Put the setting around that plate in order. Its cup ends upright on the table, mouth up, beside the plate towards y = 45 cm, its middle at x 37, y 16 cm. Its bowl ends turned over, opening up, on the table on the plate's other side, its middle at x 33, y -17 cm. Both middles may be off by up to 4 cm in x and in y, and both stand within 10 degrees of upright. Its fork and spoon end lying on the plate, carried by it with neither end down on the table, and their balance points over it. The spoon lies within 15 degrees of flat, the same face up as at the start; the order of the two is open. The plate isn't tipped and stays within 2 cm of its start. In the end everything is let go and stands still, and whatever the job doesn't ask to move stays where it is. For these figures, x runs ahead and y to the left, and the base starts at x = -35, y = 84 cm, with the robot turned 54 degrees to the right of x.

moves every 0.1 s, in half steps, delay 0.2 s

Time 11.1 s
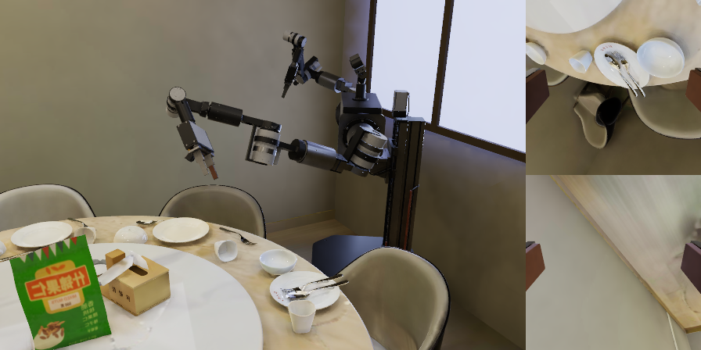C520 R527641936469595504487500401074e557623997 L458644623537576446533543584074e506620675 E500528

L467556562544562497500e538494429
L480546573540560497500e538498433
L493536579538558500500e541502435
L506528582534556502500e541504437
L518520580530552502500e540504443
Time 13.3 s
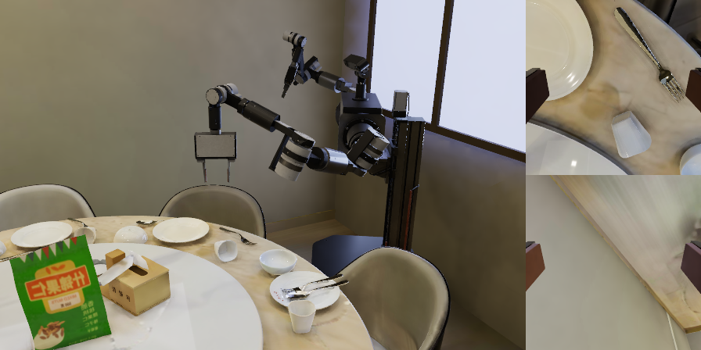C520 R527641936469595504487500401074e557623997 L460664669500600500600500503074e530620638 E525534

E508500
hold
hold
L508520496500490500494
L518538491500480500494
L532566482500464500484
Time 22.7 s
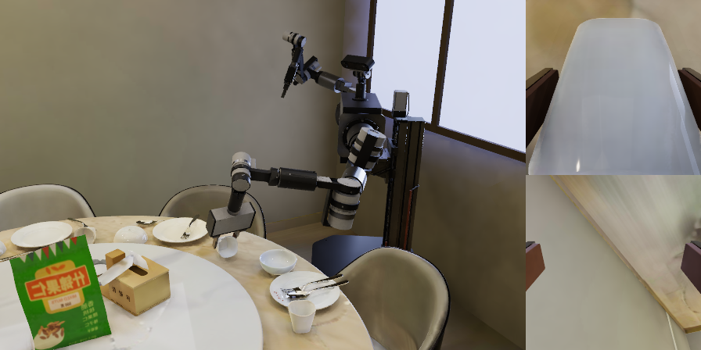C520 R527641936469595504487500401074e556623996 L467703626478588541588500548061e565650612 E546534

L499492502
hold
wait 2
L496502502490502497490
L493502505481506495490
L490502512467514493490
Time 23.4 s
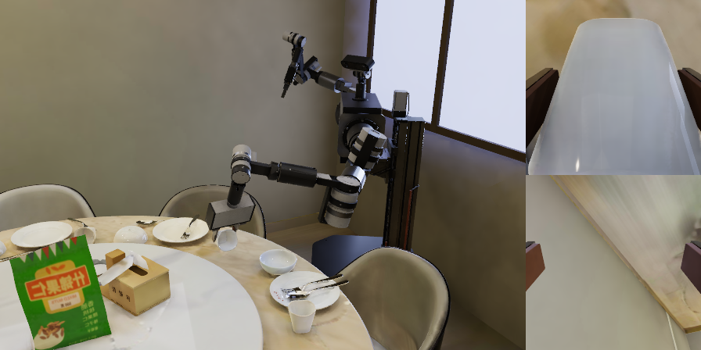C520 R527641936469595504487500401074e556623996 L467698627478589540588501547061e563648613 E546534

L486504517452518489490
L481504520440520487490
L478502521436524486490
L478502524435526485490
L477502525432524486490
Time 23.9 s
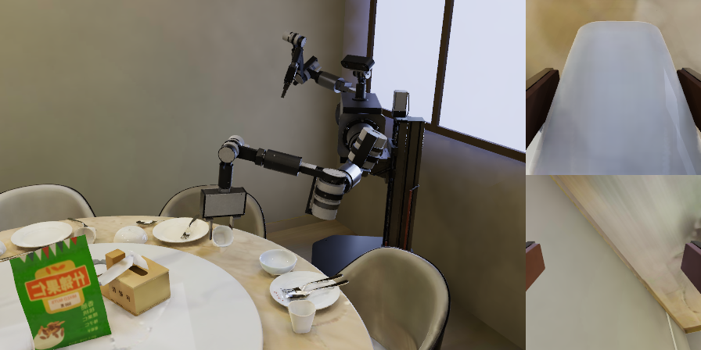C520 R527641936469595504487500401074e556623996 L464699630490600501594509532060e552643618 E546534

L477502525432524486490
L477502525433526484490
L478504524437524485490
L479508522440522488490
L487530515464514491490
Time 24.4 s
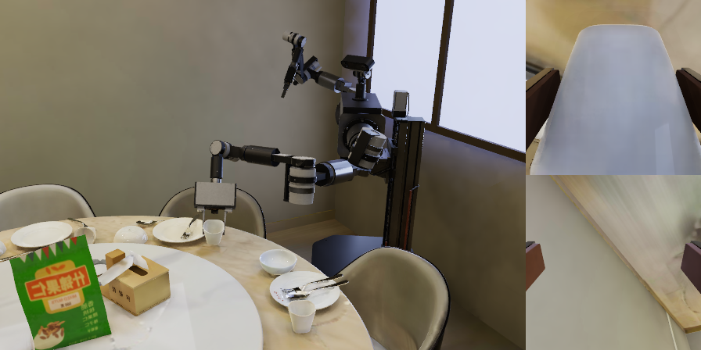C520 R527641936469595504487500401074e556623997 L458699635497582442600506504060e531637632 E546534

L495552509485506496490
L499542502494502498490
L500526500
L500512500500500500515
L500504500500500500515
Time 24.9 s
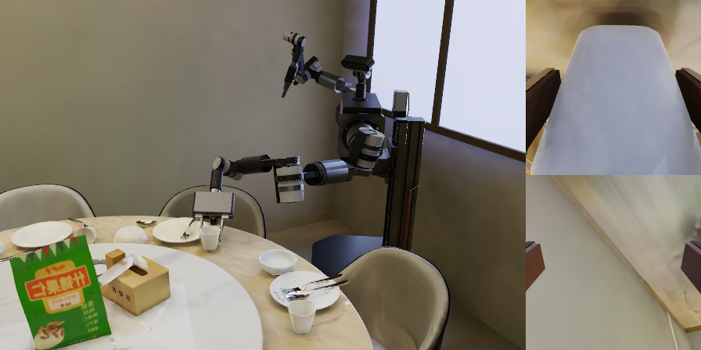C520 R527641937469595504487500401074e557623997 L455707638495566425600500494060e521640641 E546534

L500502500500500500509
hold
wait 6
L501488514
L503476528
L502460548502498501500
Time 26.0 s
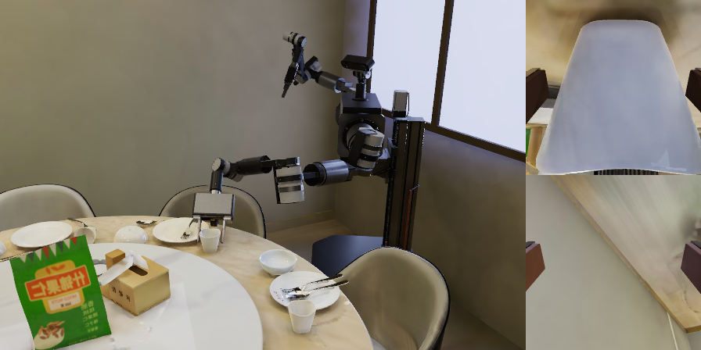C520 R527641937469595504487500401074e557623997 L455708639495566425600500494074e520640642 E546534

L502448561
L502456551508476512494
L507468536516454521494
L507478526518448522493
L506484521519446524494
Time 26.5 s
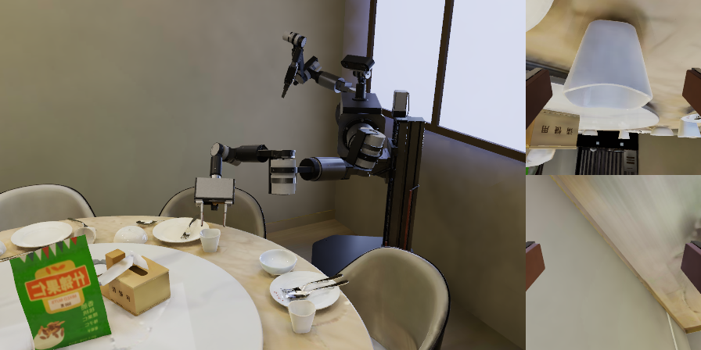C520 R527641936469595504487500401074e557623997 L457697650502570428599507509070e517635648 E546534

L506488518519444524492
L507488516519444524494
L506486518519446524492
L505486517520446524493
L506486515520444524492
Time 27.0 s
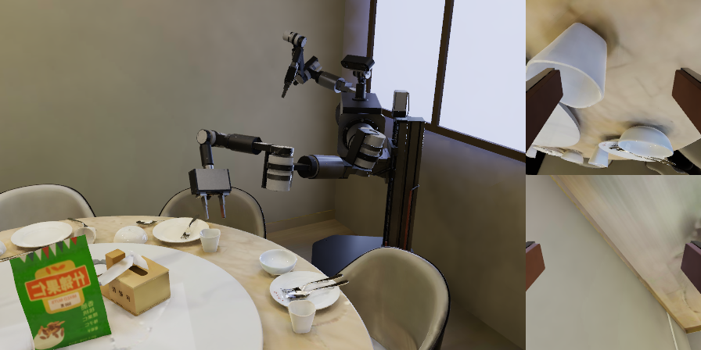C520 R527641937469595504487500401074e557623997 L459693656517584448577521560057e516633650 E546534

L507486516520444524494
L507486516520444524492
L506486515520444526493
L505486517520446526492
L506484515520446524494
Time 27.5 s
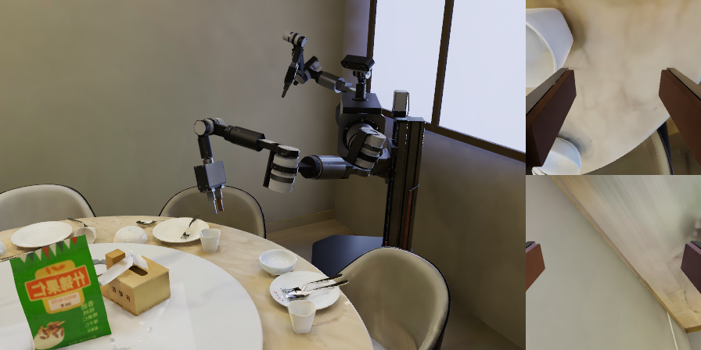C520 R527641937469595504487500401074e557623997 L460690661517595475529519594044e521633643 E546534

L506486512519448521492
L506488512518452519494
L504490511513464516500
L502494507508476512500
L502498501503490505500
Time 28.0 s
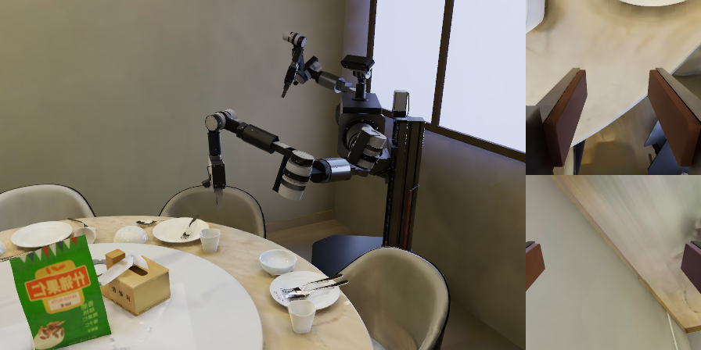C520 R527641937469595504487500401074e557623997 L462686665504600497479504598033e530635633 E546534

hold
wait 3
B505503496
B509506491
B513509488
B515511486
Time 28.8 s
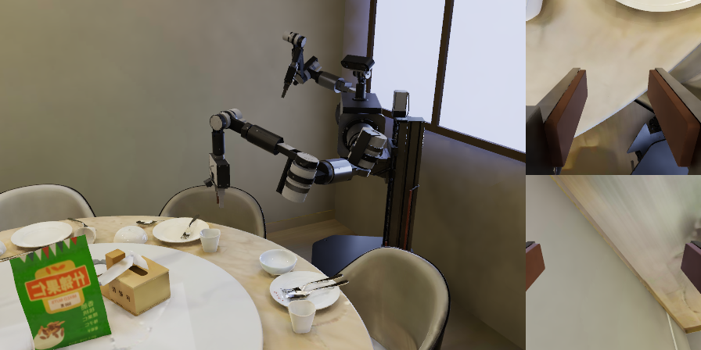C520 R527641936469595504487500401074e557623997 L462685665500600500472500596032e533636631 E546534

B516512485
B516512484
B516513484
B516513484
B516513484
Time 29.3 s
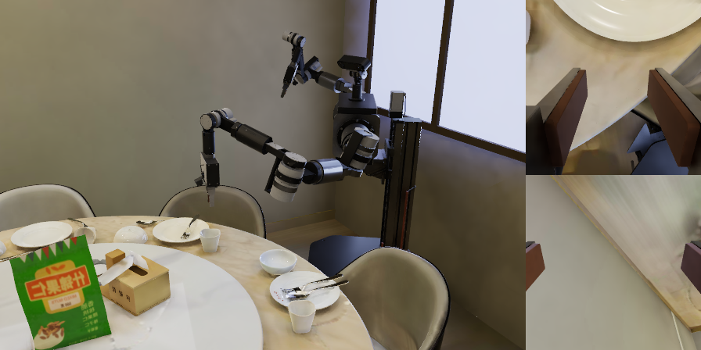C520 R526641937469595505484500401074e558623996 L453685668500600500475500597032e523636631 E546534

B516513484
B516513484
B516513484
B515513484
B515513484
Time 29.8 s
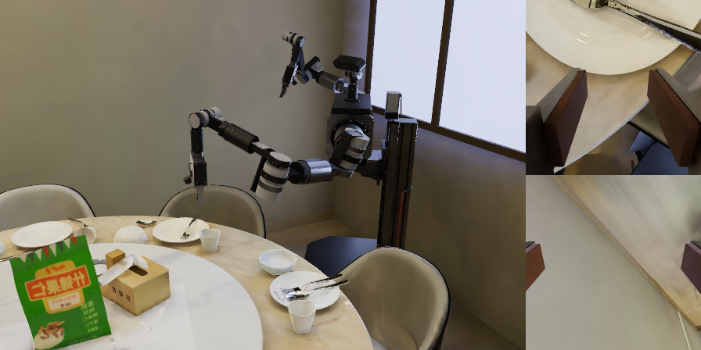C520 R526641938469595506480500402074e559623996 L442685672500600500478500598032e511636632 E546534

B515513484
B516513484
B516513484
B516513484
B516513484
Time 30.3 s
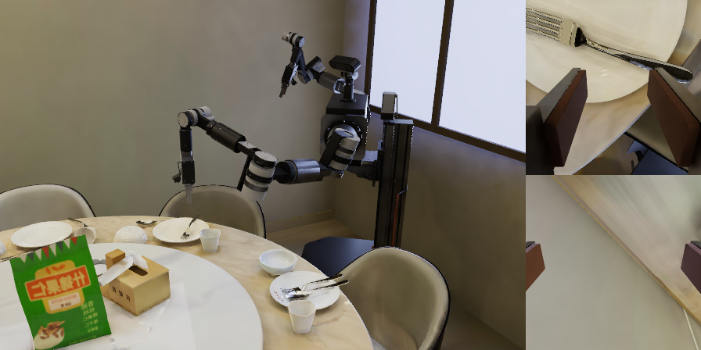C520 R525641938469595507477500403074e561623995 L432685676500600500482500598032e499636633 E546534

B516513484
B516513484
B516513484
B516513484
B515513484
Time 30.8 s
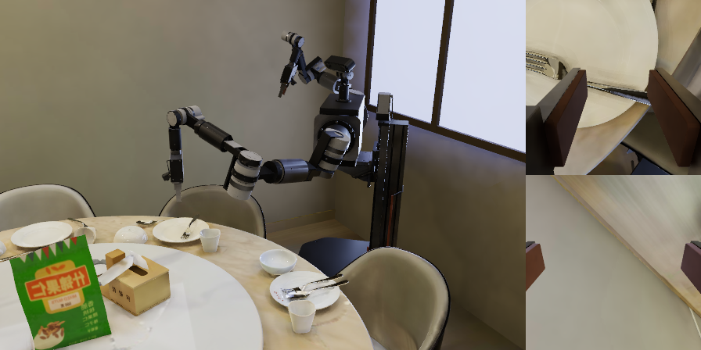C520 R524641939470595508473500404074e562623994 L422685680500600500485500599032e488636635 E546534

B515513484
B515513484
B516513484
B516513484
B516513484
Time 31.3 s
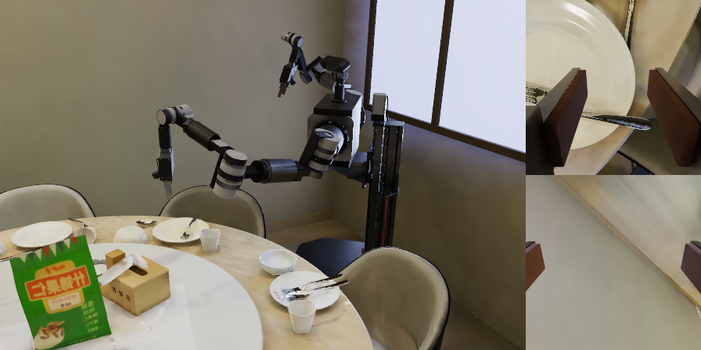C520 R524641940470595509470500405074e564623994 L412685684500600500489500599032e476636637 E546534

B512510488
B508506492
B505504495
hold
hold
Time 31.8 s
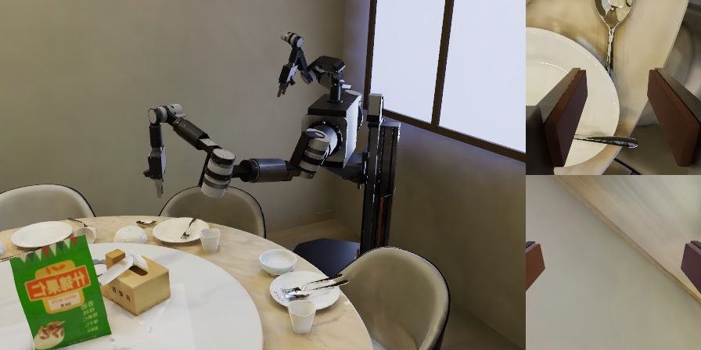C520 R524641940470595510467500406074e565623993 L404685688500600500492500600032e467636639 E546534

hold
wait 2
L498522499
L495542497500504500500
L490570493500506500500
L489590490500506500500
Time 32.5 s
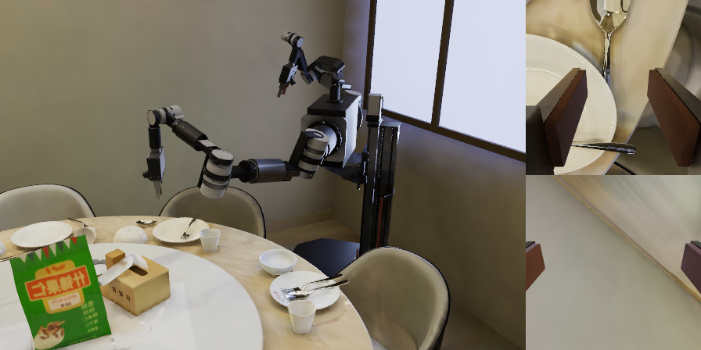C520 R524641940470595510467500406074e565623993 L403688689500600500493500600032e466637639 E546534

L494578490501506498500
L495558493501504498500
L497530496
L501508498
hold
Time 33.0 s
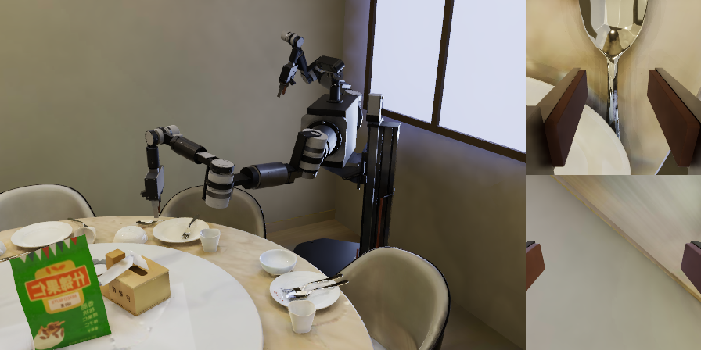C520 R524641940470595510467500406074e565623993 L400706687500600501498499600032e467644637 E546534

hold
L500516500
L500532500
L501538498
L501536498
L500520500498500499468
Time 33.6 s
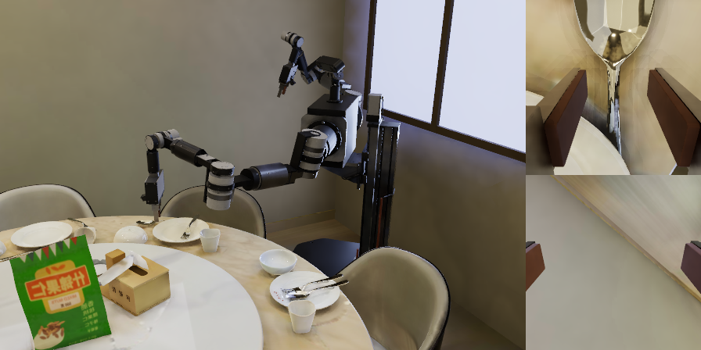C520 R524641940470595510467500406074e565623993 L400710687500600501498499600032e467645637 E546534

L500506500498500499468
L500502500500500500487
L500502500500500500488
L500502500500500500488
L500500500500490500490
L500500500500478500490
L500498500500464500490
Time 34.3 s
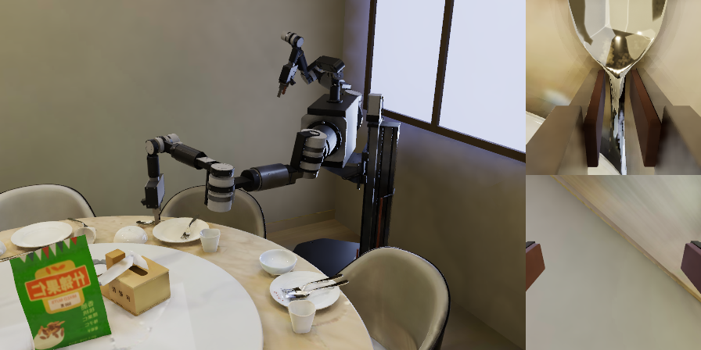C520 R524641940470595510467500406074e565623993 L400713687500600500496500600013e467646637 E546534

L500496500500452500490
L500476500500458500490
L500456500500468500490
L499450502502484501490
L499452502
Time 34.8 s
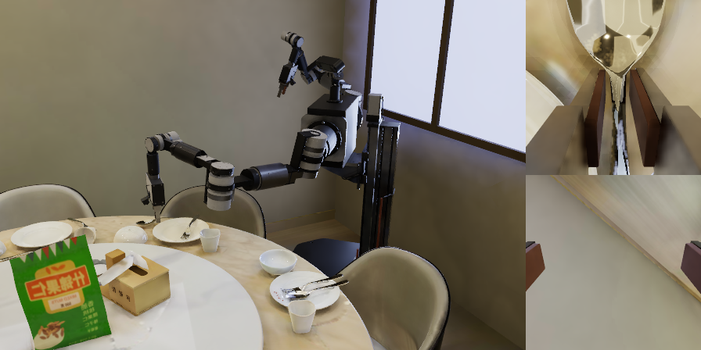C520 R524641940470595510467500406074e565623993 L400710687501600500462500592012e467645637 E546534

L497474501
L497494501
hold
hold
L508500493500488500490
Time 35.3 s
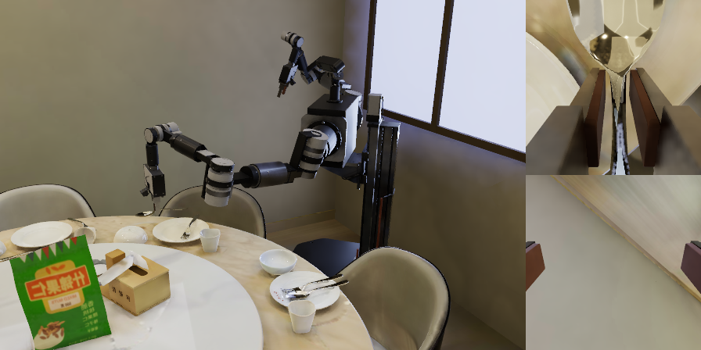C520 R524641940470595510467500406074e565623993 L400703687500600501458500591012e467642637 E546534

L518500487501476498490
L531502475504458497490
L540502465504444497490
L545500460504438496490
L548500459506434496490
L550500458506432496490
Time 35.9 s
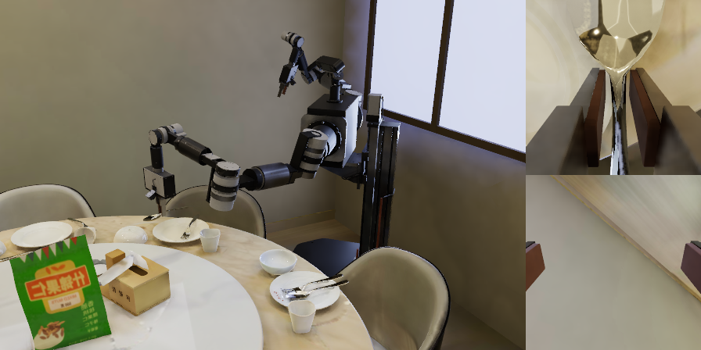C520 R524641940470595510466500406074e566623993 L407703681502600503428499569012e473644631 E546534

L550502458504432496490
L536520469504450497490
L524536479503466499490
L515538488501484498490
L505532496
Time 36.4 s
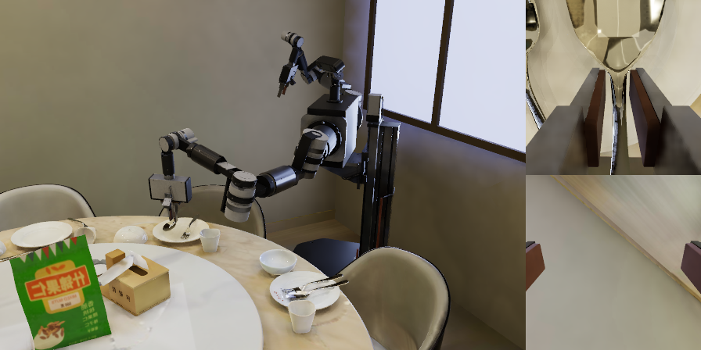C520 R524641940470595510466500406074e565623993 L419705672501600509402500519012e485648620 E546534

L501518498500500500514
L501506498500500500512
hold
hold
hold
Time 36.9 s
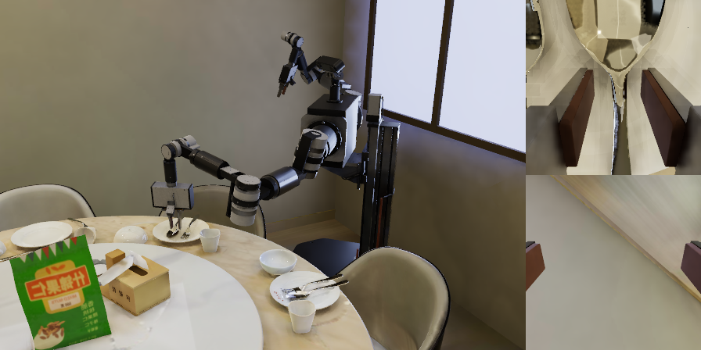C520 R524641940470595510467500406074e565623993 L420710670501600509401500515025e488650618 E546534

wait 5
L500480500
L500460500
L471448483495500502506
L443444462487500503506
L418466445483500503513
L401490434480500503511
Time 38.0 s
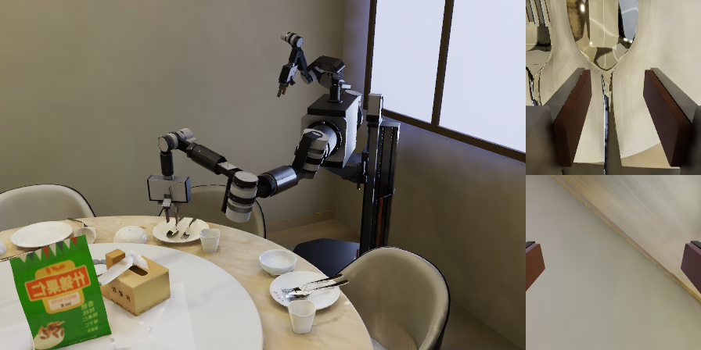C520 R523641940470595510467500406074e565623993 L416702667501600506401500515029e484647621 E546534

L399498430480500503514
L399498430480502503511
L406508434480502503512
L413516437480500503509
L446528461487500503500
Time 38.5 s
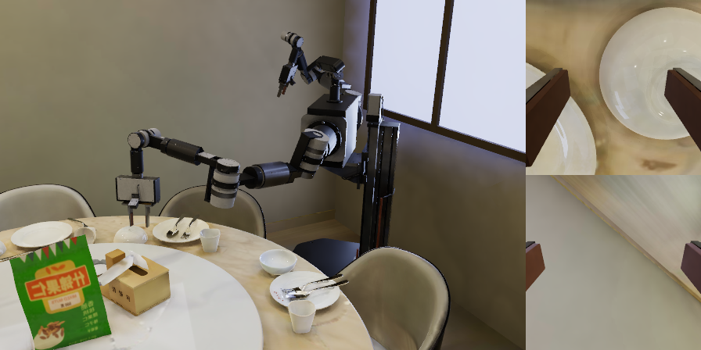C520 R524641940470595510467500406074e565623993 L390699648498599487401500517054e471641633 E546534

L474536485
L492524494
L501506498
L500500500
hold
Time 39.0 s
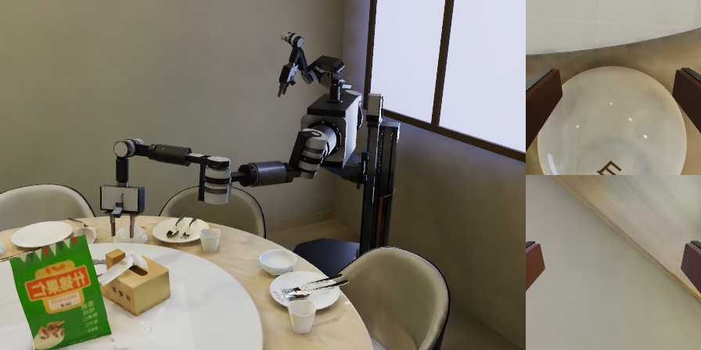C520 R524641940470595510466500406074e566623993 L379705642496598480402500518060e464641641 E546534

hold
L502510505
L506522510498498499500
L509516522
L507504535
L508500551
L509500563
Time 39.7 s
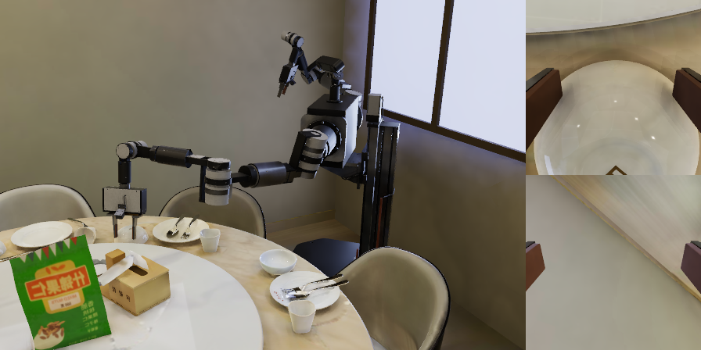C520 R524641940470595510466500406074e566623993 L381707645497598479401500516060e464642641 E546534

L511502566
L511502566
L510500568
L510500568
L510502568
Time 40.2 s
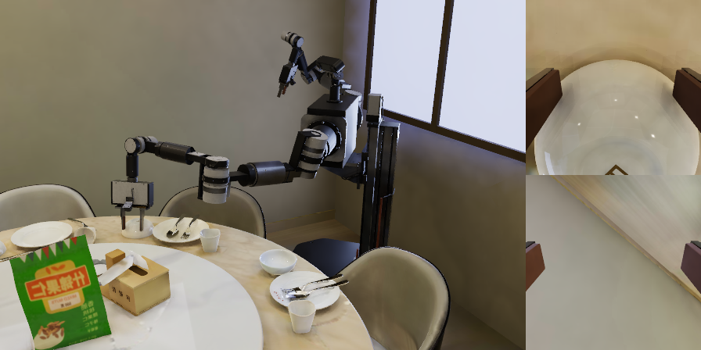C520 R524641940470595510466500406074e565623993 L383707662497598479401500516060e462641643 E546534

L512502569
L511502566
L509500565
L508500551
L506502537
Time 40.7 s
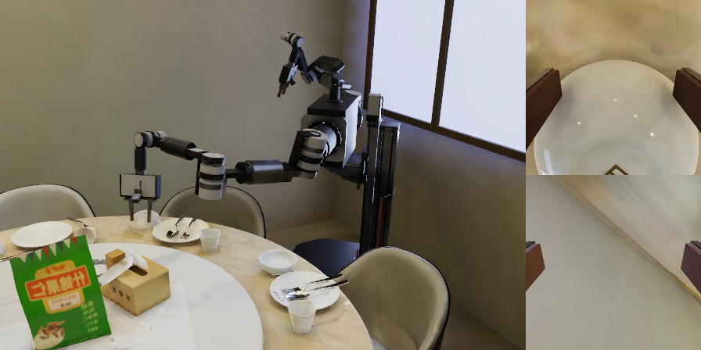C520 R524641940470595510466500406074e565623993 L386707680497598479401500516060e458640649 E546534

L505502530
L505502530
L504500527
L503500524
L502502514
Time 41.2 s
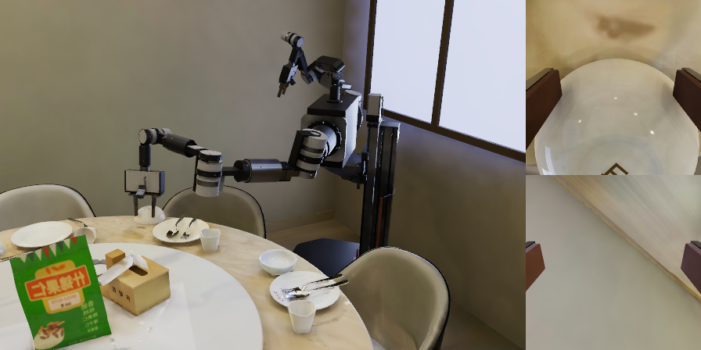C520 R524641940470595510466500406074e565623993 L388707689497598479401500516060e456639653 E546534

L500502504
hold
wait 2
L502482501497506496500
L502464501493510492500
L501450512483524485500
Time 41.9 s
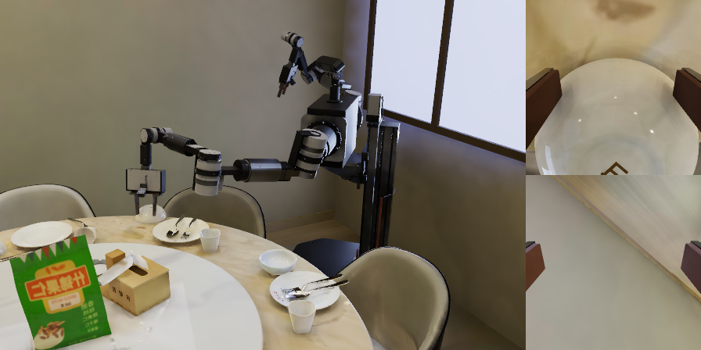C520 R524641940470595510466500406074e565623993 L388706692497598479402501517060e455638656 E546534

L502442523474538476500
L504460540469546468506
L507480553465552464506
L508486558463554463505
L507486557462552465500
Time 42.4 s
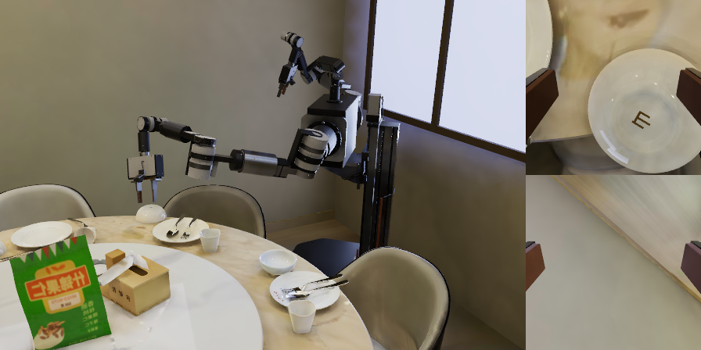C520 R523641940470595510467500406074e565623993 L390695697509590457415529544065e449632676 E546534

L507486557462552465500
L507488557463554463500
L506496550463554463505
L505504543463552463505
L504514531467548468500
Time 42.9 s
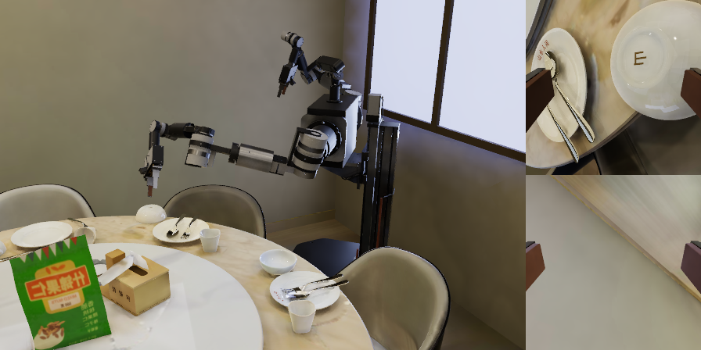C520 R524641940470595510466500406074e565623993 L392691712505565424462572559070e445633707 E546534

L503522521472544472500
L503518513480530478500
L503514508485520486500
L500506504492510494500
hold
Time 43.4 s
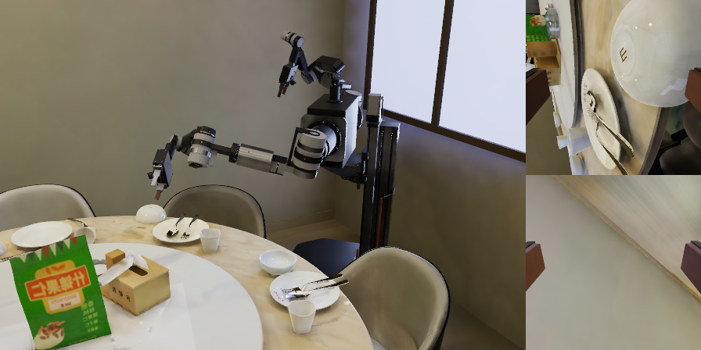C520 R524641940470595510466500406074e566623993 L392695718488544411504590544073e445637718 E546534

hold
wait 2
L501522503497500501500
L501542503496500500500
L501562503493500501500
L499576502490500502500
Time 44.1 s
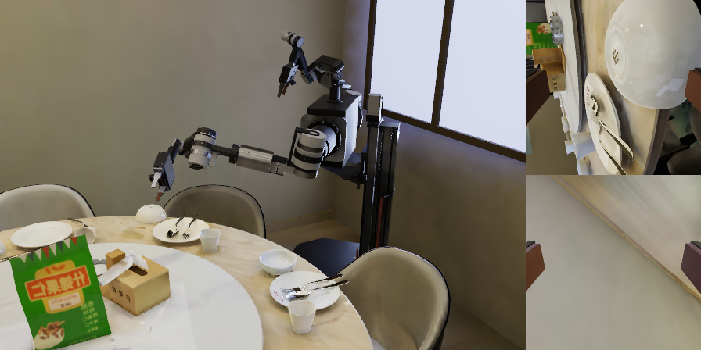C520 R524641940470595510466500406074e566623993 L392698719486541410506591541073e445639720 E546534

L497554479493500501500
L494528454
L492510445
L492502445
L495484466
